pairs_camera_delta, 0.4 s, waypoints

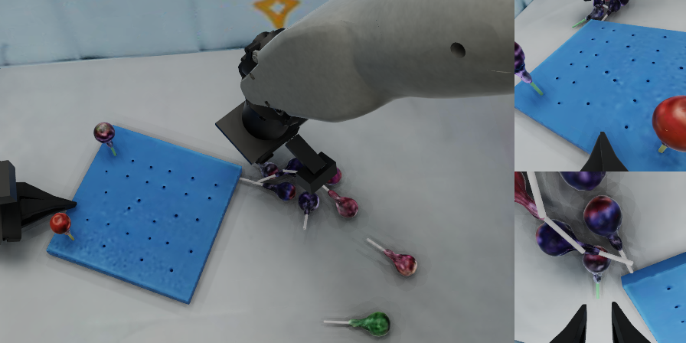R 0 -34 820, -12 33 94, -74 60 -30, 20. L -249 44 811, 88 0 48, 18 93 -32, 0. Camera 770, 0 -45 -89

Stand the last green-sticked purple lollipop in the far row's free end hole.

R: position x=+0 y=+13 z=+34 rotation rx=-0.2 ry=+0.2 rz=-0.3 grip=-1 | L: position x=-3 y=+2 z=+2 rotation rx=-1.0 ry=-0.8 rz=+0.4
